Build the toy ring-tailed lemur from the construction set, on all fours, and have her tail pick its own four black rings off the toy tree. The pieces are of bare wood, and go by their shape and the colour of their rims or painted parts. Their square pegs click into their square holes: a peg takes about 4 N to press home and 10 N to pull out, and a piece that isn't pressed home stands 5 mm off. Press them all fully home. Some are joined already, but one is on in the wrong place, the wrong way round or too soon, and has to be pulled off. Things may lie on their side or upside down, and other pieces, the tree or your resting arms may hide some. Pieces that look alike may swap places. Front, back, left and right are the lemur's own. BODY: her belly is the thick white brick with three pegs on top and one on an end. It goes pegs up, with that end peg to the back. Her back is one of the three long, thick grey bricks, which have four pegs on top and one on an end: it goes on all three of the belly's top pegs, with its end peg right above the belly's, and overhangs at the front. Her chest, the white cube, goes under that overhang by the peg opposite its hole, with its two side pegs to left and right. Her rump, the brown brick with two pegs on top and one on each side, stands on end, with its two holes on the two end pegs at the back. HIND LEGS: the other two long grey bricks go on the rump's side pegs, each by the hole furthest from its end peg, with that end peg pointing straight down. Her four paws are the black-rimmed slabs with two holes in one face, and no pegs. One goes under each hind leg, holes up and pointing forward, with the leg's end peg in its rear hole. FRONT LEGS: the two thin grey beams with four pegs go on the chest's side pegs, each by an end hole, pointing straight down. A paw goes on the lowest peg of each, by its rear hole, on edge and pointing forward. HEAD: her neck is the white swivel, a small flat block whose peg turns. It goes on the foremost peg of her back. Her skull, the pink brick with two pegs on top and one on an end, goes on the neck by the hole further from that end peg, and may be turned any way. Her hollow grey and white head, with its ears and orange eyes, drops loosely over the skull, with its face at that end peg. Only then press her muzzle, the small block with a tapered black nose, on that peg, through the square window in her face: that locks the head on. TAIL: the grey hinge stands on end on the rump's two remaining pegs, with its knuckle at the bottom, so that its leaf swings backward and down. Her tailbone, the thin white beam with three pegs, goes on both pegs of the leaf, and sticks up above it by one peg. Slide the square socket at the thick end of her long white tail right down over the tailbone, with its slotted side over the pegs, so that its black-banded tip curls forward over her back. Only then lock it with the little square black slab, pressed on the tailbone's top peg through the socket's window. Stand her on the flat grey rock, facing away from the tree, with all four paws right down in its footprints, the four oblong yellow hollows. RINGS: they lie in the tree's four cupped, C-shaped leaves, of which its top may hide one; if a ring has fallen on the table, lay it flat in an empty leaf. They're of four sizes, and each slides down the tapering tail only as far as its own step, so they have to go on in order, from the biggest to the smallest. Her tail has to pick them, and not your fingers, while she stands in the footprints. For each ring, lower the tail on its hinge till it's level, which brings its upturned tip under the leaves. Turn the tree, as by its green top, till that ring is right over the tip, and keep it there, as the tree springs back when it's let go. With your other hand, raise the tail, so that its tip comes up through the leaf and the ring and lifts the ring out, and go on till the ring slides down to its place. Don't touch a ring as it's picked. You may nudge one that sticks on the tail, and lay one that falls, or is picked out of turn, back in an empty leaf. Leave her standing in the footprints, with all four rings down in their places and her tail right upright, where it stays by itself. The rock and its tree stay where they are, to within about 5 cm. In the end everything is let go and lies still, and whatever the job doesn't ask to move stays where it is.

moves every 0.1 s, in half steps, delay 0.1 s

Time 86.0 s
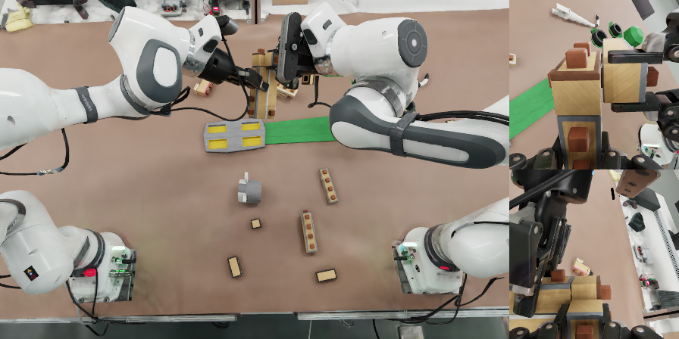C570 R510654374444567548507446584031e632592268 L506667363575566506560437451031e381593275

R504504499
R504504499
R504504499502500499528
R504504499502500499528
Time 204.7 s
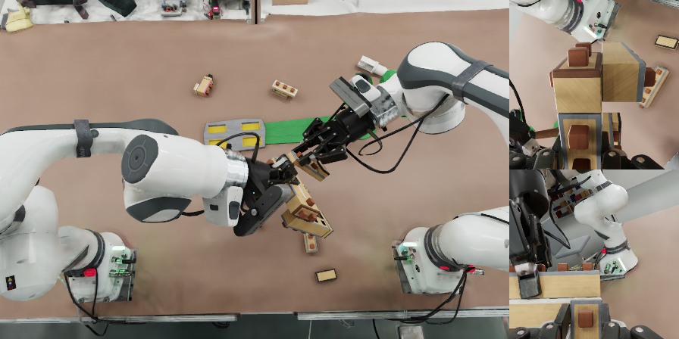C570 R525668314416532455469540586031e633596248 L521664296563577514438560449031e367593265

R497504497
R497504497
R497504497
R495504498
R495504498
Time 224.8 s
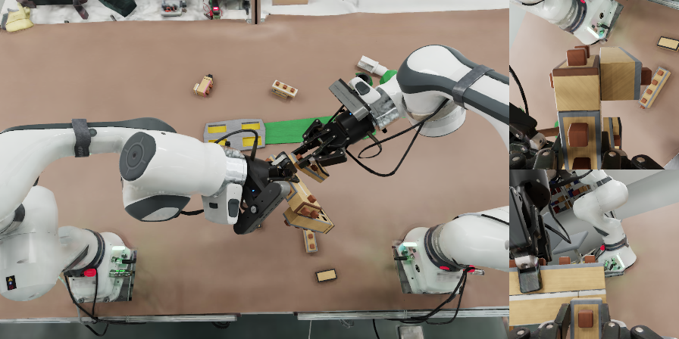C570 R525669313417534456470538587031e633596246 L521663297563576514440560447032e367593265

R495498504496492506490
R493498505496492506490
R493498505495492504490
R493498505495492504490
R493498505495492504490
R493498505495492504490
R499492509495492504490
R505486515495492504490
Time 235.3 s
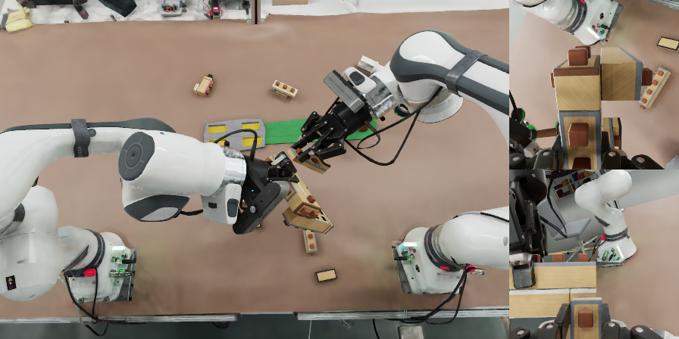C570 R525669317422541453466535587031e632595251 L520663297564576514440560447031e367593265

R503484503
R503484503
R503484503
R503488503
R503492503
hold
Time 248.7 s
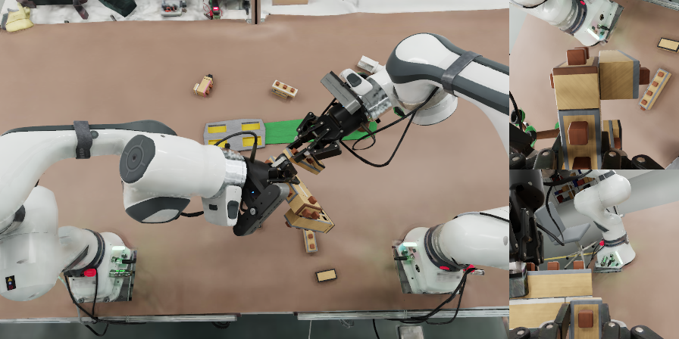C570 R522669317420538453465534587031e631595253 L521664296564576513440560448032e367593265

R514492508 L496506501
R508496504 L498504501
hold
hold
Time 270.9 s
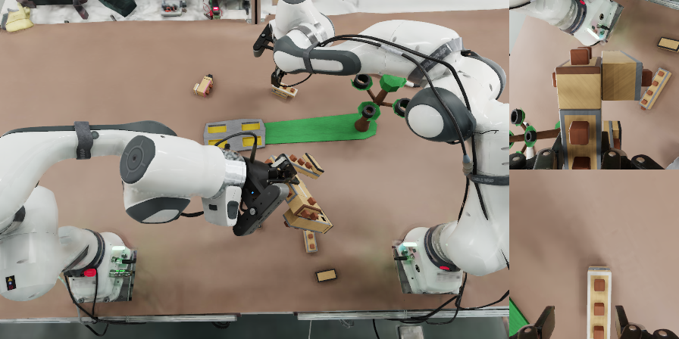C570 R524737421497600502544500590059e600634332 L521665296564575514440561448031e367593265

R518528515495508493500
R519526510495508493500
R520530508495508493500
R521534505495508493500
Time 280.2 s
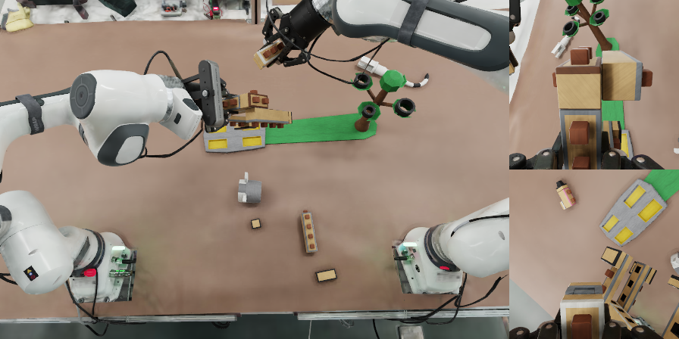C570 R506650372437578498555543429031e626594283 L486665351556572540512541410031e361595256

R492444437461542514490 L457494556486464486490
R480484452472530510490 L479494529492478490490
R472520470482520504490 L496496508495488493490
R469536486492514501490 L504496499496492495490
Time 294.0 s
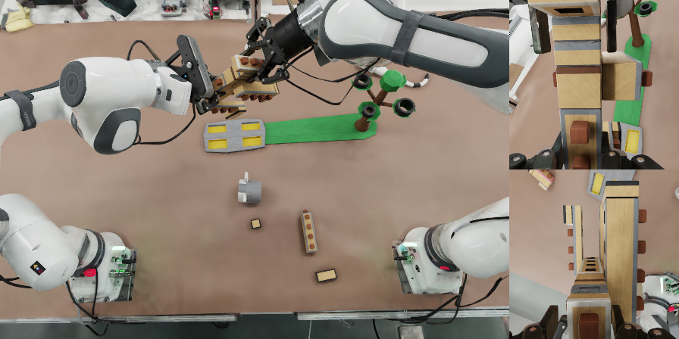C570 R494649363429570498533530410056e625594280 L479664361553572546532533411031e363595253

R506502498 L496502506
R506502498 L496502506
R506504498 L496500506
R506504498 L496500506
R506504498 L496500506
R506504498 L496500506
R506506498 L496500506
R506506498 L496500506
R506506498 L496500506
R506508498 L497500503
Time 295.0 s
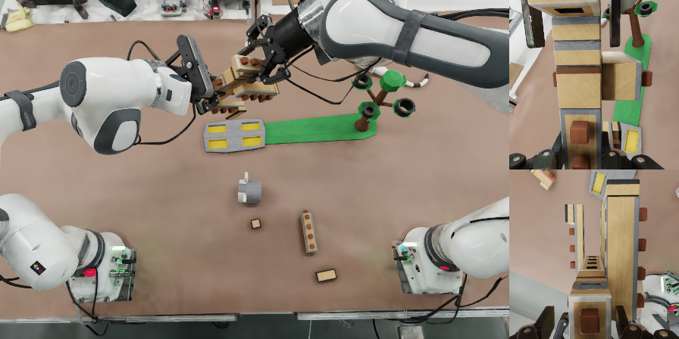C570 R494649363429570498533531411059e625594280 L479664361552572546533533412031e363595253

R506508498
R504506499
R504506499
R504506499
R504506499
R504506499
R504506499
R504504499
hold
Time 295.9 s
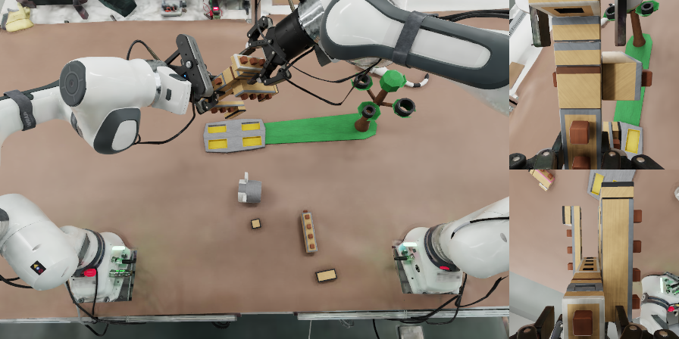C570 R494649362429570498533530410059e626593280 L479664361552572546533533412031e363595253

hold
hold
hold
hold
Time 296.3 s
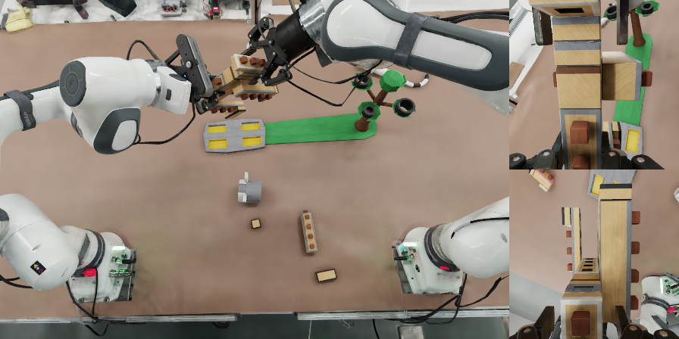C570 R495649362429571499532531410059e626593279 L479664361552572546533533412031e363595253

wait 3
R500498500
R503496501
R515484501
R526472501
R550458497
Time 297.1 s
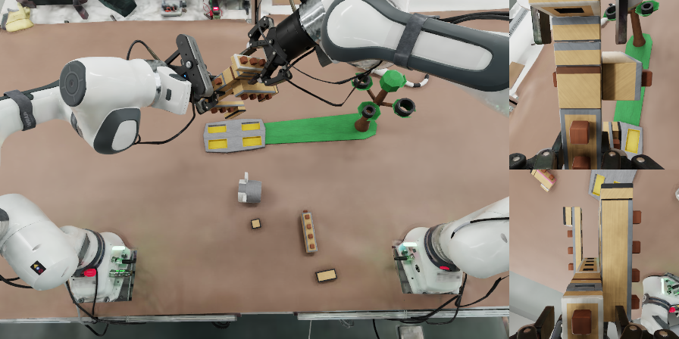C570 R495649362429570499532531411059e626593278 L479664361552572546533533412031e363595253

R572448493497498497500
R597462469497490492500
R613478448500486489500
R627510417503476486500
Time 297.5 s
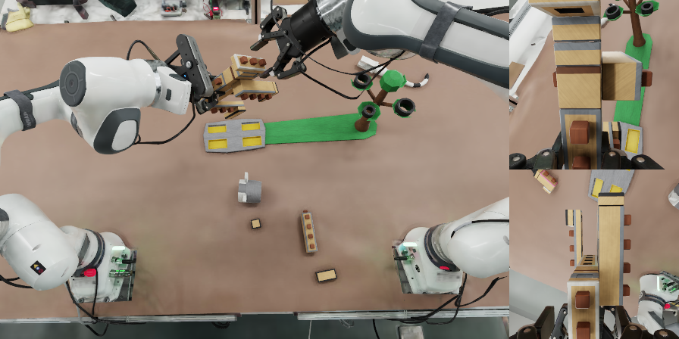C570 R503642361430571498534531411059e631593273 L479664361552572546533533412031e363595253

R636536395506470483500
R643556378508466482500
R646564370508464482500
R645568366508462482500
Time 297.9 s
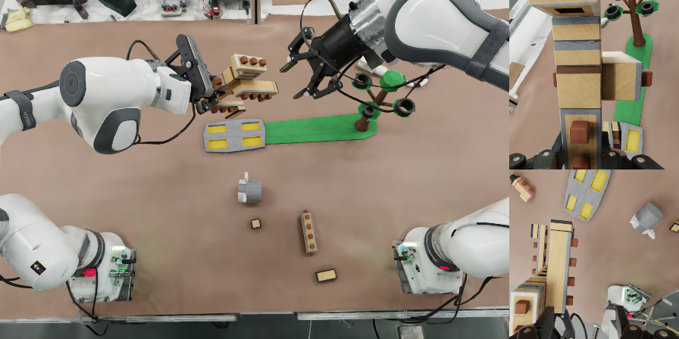C570 R521647347437577490548529417059e639593260 L479664361552572546533533412031e363595253

R642568365508460482500
R627578364510458481500
R615588365511456483500
R593604364511452483500
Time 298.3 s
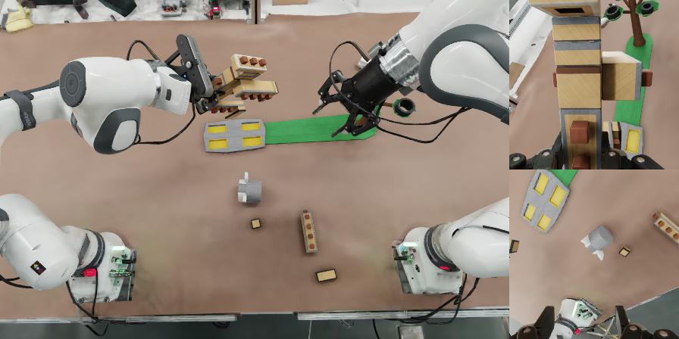C570 R541659328449584483566526430059e649598245 L479664361552572546533533412031e363595253

R581616366508448482500
R568626371508446482500
R558630374510446481500e539530462
R539636384510446481500e520516480
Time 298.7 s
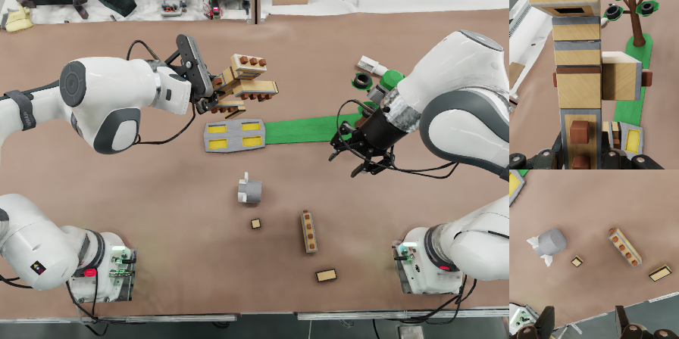C570 R553678308463590475584520449059e658603237 L479664361552572546533533412031e363595253

R521640394510446481500
R493648411511446483500
R469652420509448484500
R445660426503448484500
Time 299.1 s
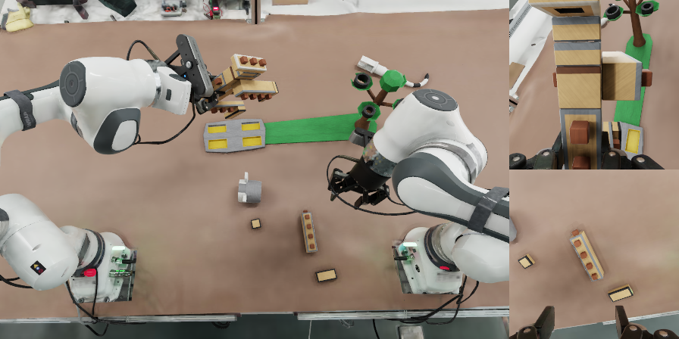C570 R558701293481595475596512474059e658603236 L479664361552572546533533412031e363595253

R428666426496448484500
R424662426490452484500
R424658426488458485500
R432628435485468488500
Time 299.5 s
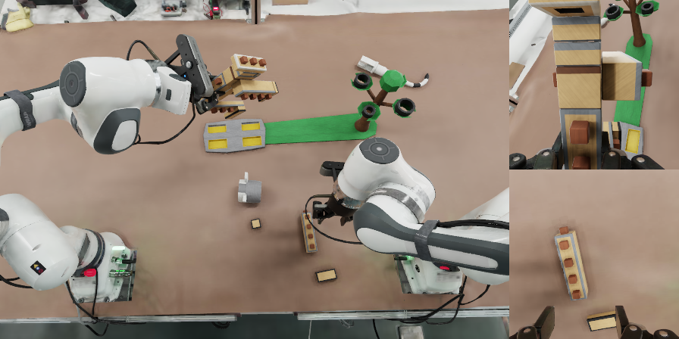C570 R554725285496598480600504498059e645596248 L479664361552572546533533412031e363595253

R440600447486476492500
R451560465486486497500
R460530478489492500500
R468508488492496501500
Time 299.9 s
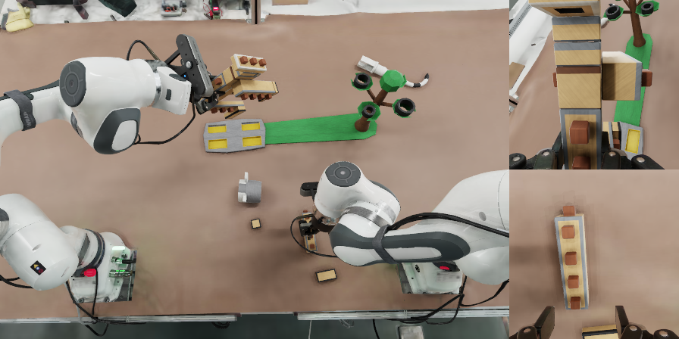C570 R550741278503597477600499509059e627593265 L479664361552572546533533412031e363595253

R473496495494496500500
R477492496
R477494496
R479494495
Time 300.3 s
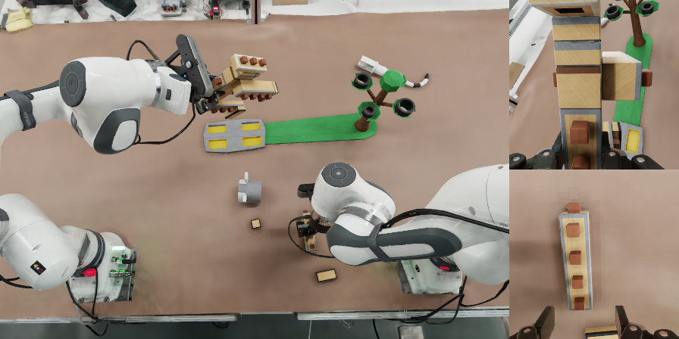C570 R548742278503597476600499510059e625593267 L479664361552572546533533412031e363595253

R481494494
R481494494
R481494494
R481494494
R481494494
R483496495
R489500493
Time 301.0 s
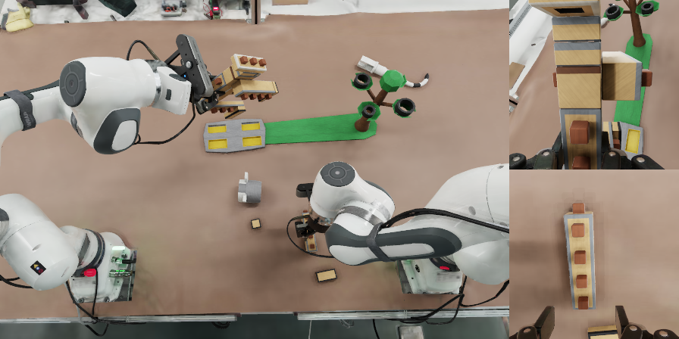C570 R547741278503597476599500510059e625593267 L479664361552572546533533412031e363595253

R494502496
R499504496
R501502496
R501502496
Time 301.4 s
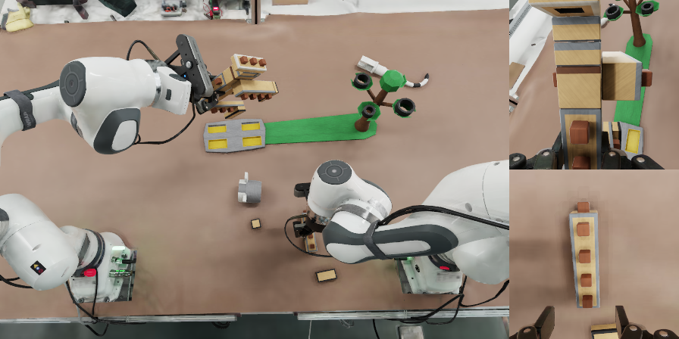C570 R546741278503597475599500510059e624593268 L479664361552572546533533412031e363595253

hold
hold
hold
hold
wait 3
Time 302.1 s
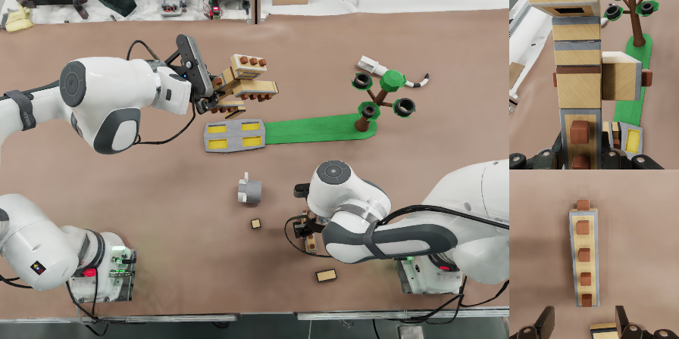C570 R546741277503597474599499511059e623594269 L479664361552572546533533412031e363595253

hold
hold
hold
R500522494
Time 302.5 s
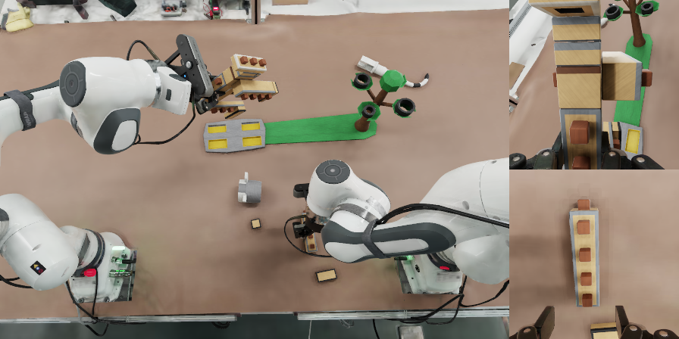C570 R546742277503596474599499511059e623594269 L479664361552572546533533412031e363595253

R502548487
R500546489
R502558487
R502558489
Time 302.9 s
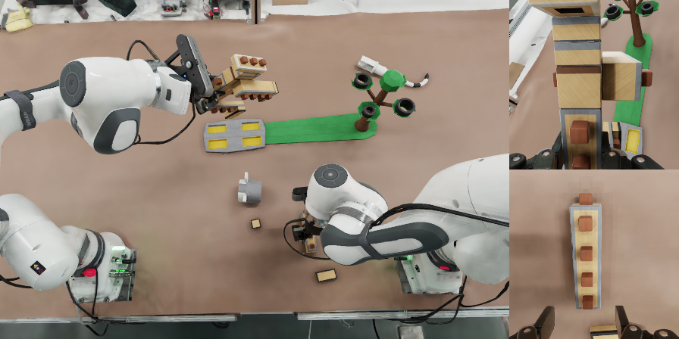C570 R546745275504596473599499513059e620594272 L479664361552572546533533412031e363595253

R503556490504504501500
R504542492504506501500
R504536492504506501500
R504530494504506501500
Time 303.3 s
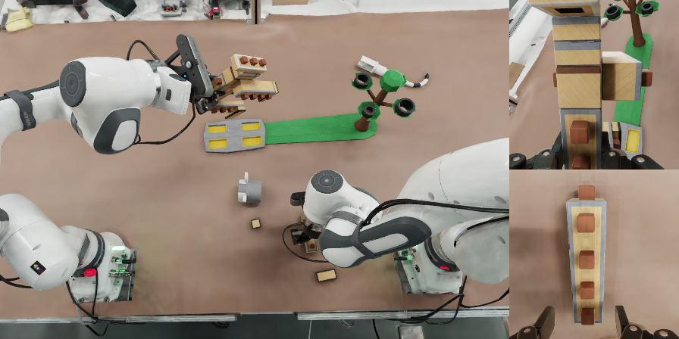C570 R546752274504596472599500514059e613596279 L479664361552572546533533412031e363595253

R505528496504506501500
R504526494504506501500
R505522496506506500500
R505520496506506500500
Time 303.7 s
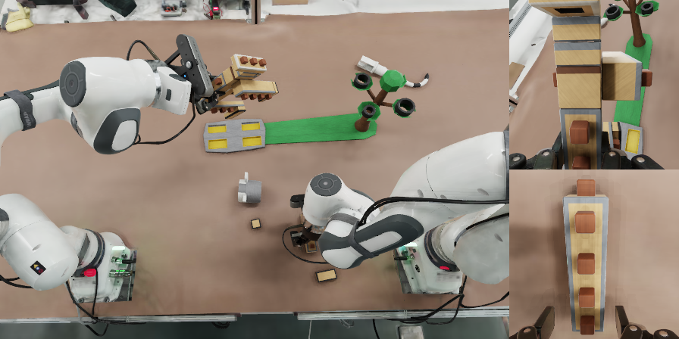C570 R546756273504596472599500514059e610598283 L479664361552572546533533412031e363595253

R505520496506506500500
R503518497504506501500
R503516497504506501500
R504514499505506502500
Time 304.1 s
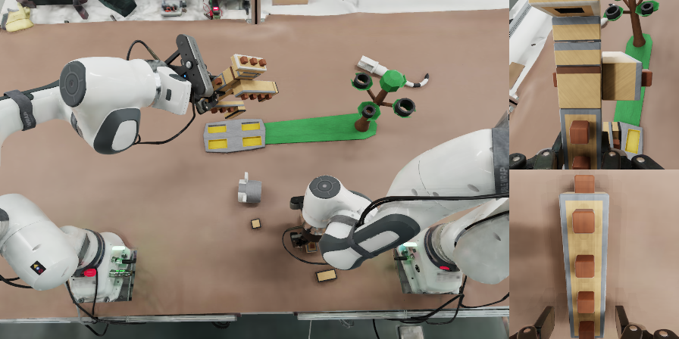C570 R546758272504596472599499513059e609599285 L479664361552572546533533412031e363595253

R504512501507506502500
R504508501506506500500
R506506500506504500500
R505506502506504500500
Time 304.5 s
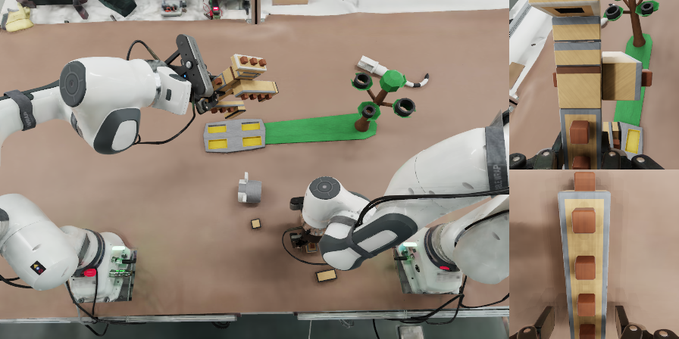C570 R546759272504596472599500513059e608599286 L479664361552572546533533412031e363595253

R505506502506506500500
R504504501506506500500
R504504501504506501500
R504504501504506501500
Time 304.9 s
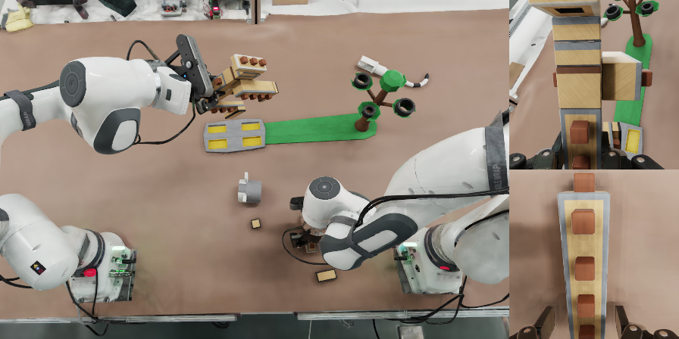C570 R546759272504596472599499513059e608599286 L479664361552572546533533412031e363595253

R504504501504506501500
R504504501504506501500
R504504501504506501500
R504504501504506501500
R504504499504504501500
R506504498
R508504497
R506502500
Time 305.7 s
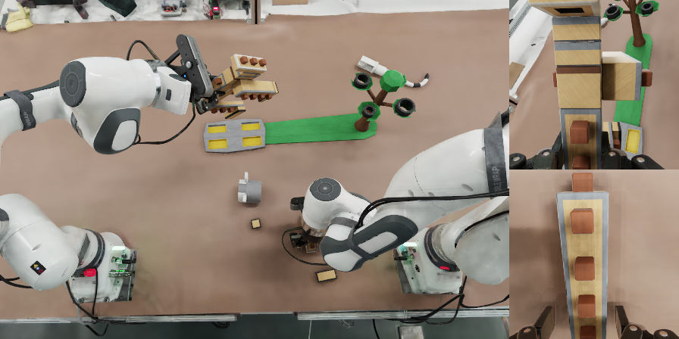C570 R545759272504596473599500511059e607599285 L479664361552572546533533412031e363595253

R507502502
R505502502
R505502502
R504502501
R504502501
R504502501
R504502501
R506502500
R506502500
R504500501
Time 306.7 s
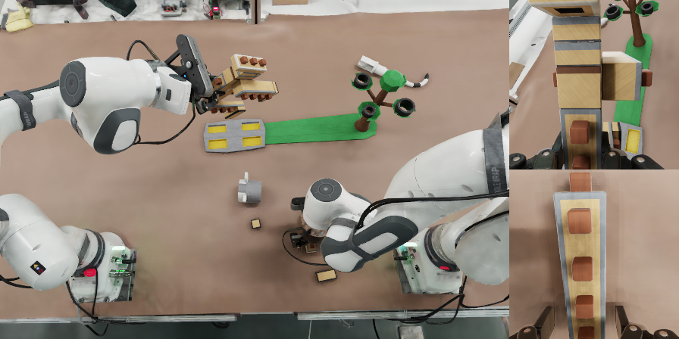C570 R546760272503596473599500511059e607599285 L479664361552572546533533412031e363595253

R503500501502500499460
R501498502502500499460
R501498502503500501460
R501498502503500501460
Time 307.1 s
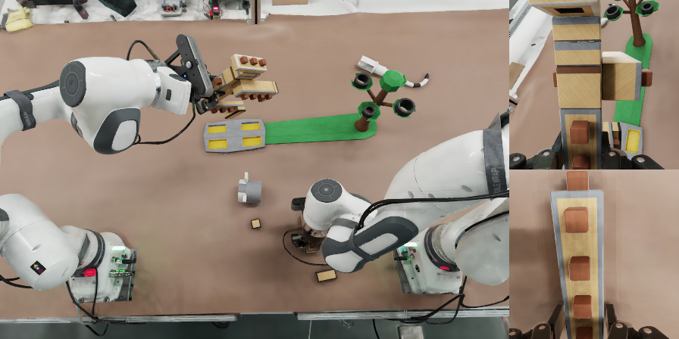C570 R546760272504596473599499511036e607599285 L479664361552572546533533412031e363595253

R503498501502500499469
R503498501500500500469
R503498501500500500469
hold
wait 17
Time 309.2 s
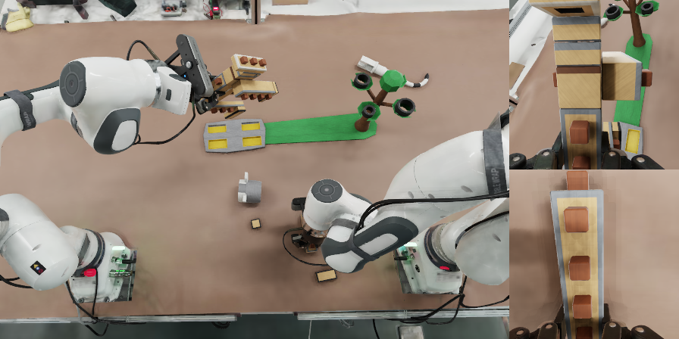C570 R546760272503596474599500510031e607599285 L479664361552572546533533412031e363595253

hold
R503496501
R501492502
R500474500
R498456501
R497422503501502502490
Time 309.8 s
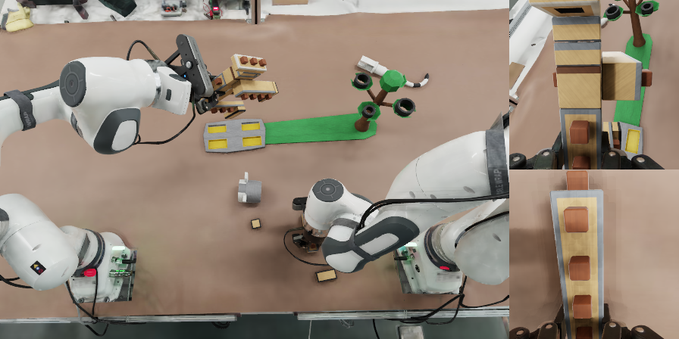C570 R547759272503596473599499510031e609599283 L479664361552572546533533412031e363595253

R495392510501504502490
R494358524498512505490
R494334536495520508490
R491312550489530510490 L502500499501502502490
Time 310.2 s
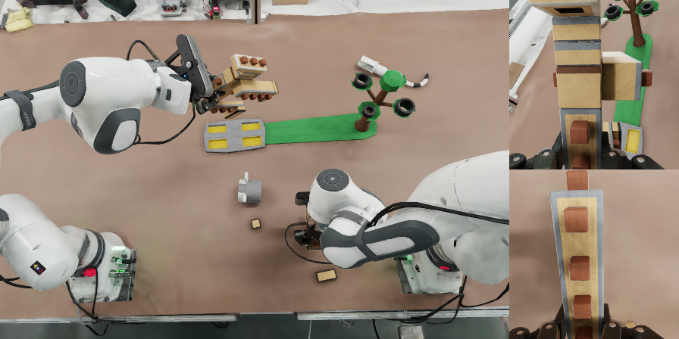C570 R547746273502595469600500506031e620595272 L479664361552572546533533412031e363595253

R490300559484536514490 L505502496
R489294564480542516490 L520506484507514508490
R485290563476544517490 L535512472514526514490
R482292566472548517490 L561520450523546522490
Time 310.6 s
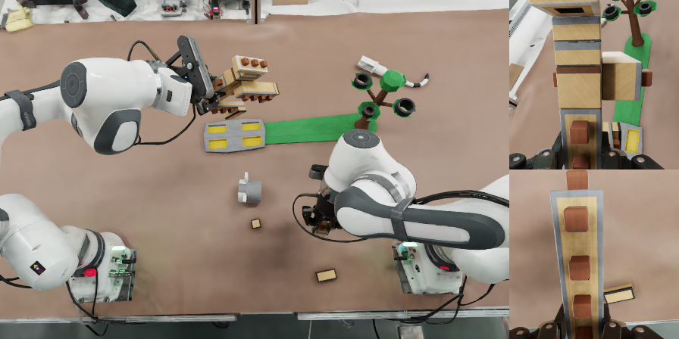C570 R547719281490592462599505487031e640595253 L480664360552572546531535411031e363595254

R480296569467552514490 L582528438529558528490
R479302578461560516490 L598534430535568532490
R479306589457564516490 L608538429538574535490
R479320601451568518490 L614538433542576534490
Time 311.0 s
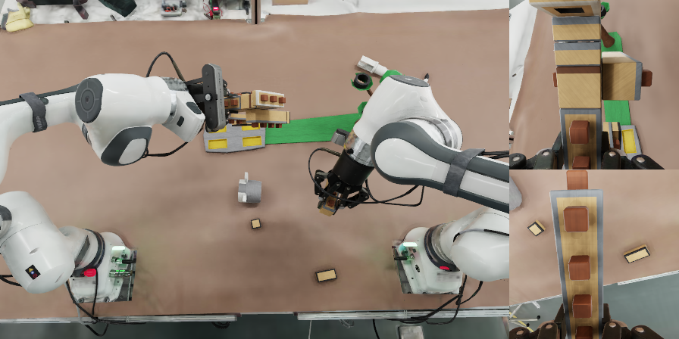C570 R546690291470583454591511461031e649598244 L490667348555573541499549413031e363594257

R482330609447570517490 L618534438542578534490
R483362617441572519490 L619530442543576529490
R486390620437570521490 L618530444543574529490
R482430615439564520490 L604526453536564523490
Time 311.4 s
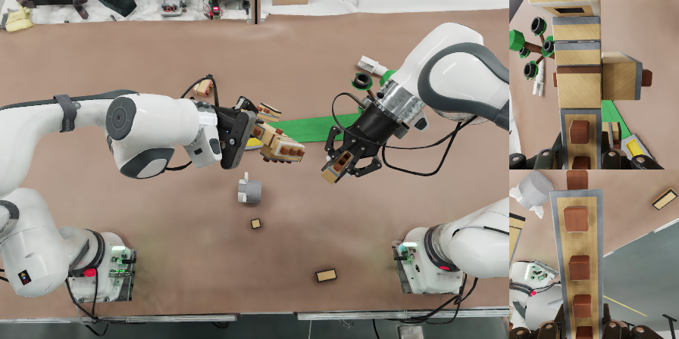C570 R543666305443565450570507429031e651598244 L504672335558574534459562433031e368593264

R480462607439558520490 L590522465531554521490
R467500578450544514490 L565514485522536513490
R457528556458534509490e469480554 L544508499516522509490
R450542531470522500490 L529502509510512505490
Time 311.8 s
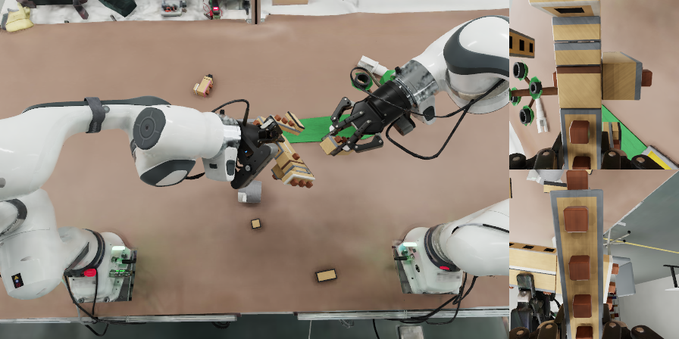C570 R540659317422543455548495413031e649597247 L515676327559576529439565455031e375593269

R450544516482514496490 L519500512508508504490
R462532514489508493490 L516500513505506502490
R473520514492506495490 L515500512505506502490
R483510519492504496490 L515500512
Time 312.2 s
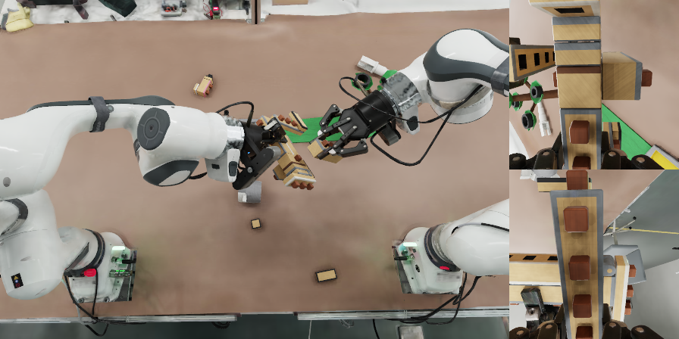C570 R535664317419539456543489411031e647596250 L516676327559575529437565458031e376593270

R489506521493504498490 L516500509
R489506523495504498490 L516500509
R491506522495504498490 L515502507
R491506522495504498490 L516502509
R491506522495504498490 L516502509
R491506522495504498490 L516502509
R491506522495504498490 L516502509
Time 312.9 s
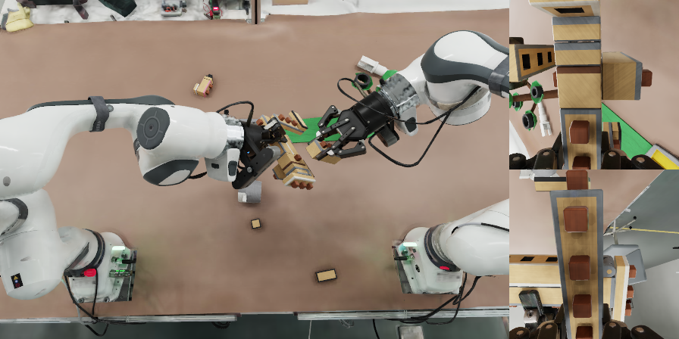C570 R534664317419539456543489410031e646595250 L516676328559575529437565459031e376593270

R492504518495504498490 L516502509
R492500514495502498490 L515502507
R493496509 L513502506
R492492507 L508502504
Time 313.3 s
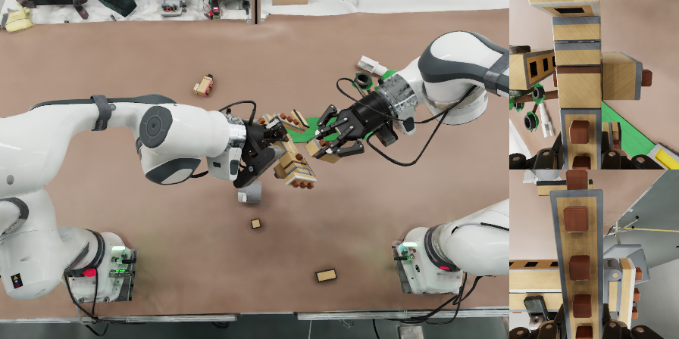C570 R534666319418539457541487410031e646595251 L517676328559575529436566461031e377593270

R492490507 L504502501
R492490507
R494490506
R494490506
R493492505
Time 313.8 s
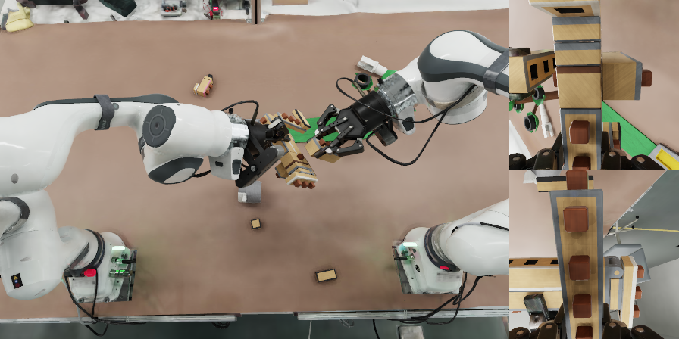C570 R534666319418539458541487410031e645595252 L518676329559575529435566461031e378593271

R495492504
R494494502
R494494502
R496494501
R492498501
R487502500
R485506499499500498490
R482510498
R485508499
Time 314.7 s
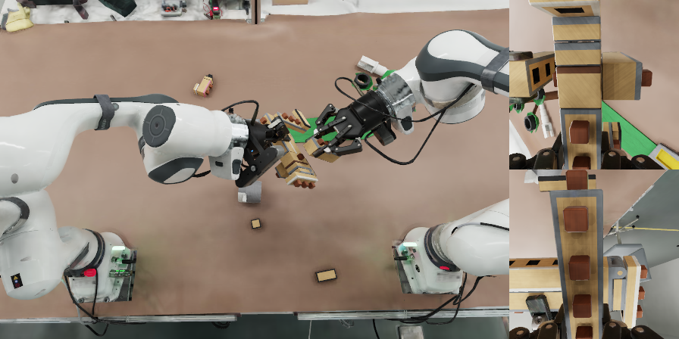C570 R533667319418539458541487410031e645595253 L518676329559575529435566461031e378593271

R487504498
R491502499
R491498499
R491498499
